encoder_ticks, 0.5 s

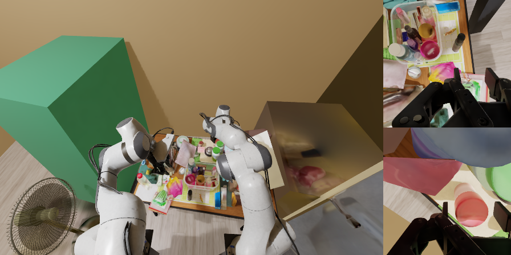R joints 28 41 -22 -90 18 128 -42, 686 -185 94, -1 0 -100, -65 76 0, 63. L joints 28 -53 -31 -147 -48 88 -66, 286 118 352, -9 -43 -90, -98 20 0, 39. Camera -102 -3 1123, 66 2 -75, 5 -100 2
2364,2512,1794,1021,2250,3501,1572,63,2367,1446,1693,372,1498,3049,1292,39

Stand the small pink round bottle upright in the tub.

2364,2514,1794,1025,2251,3502,1571,62,2367,1446,1693,372,1498,3049,1292,40
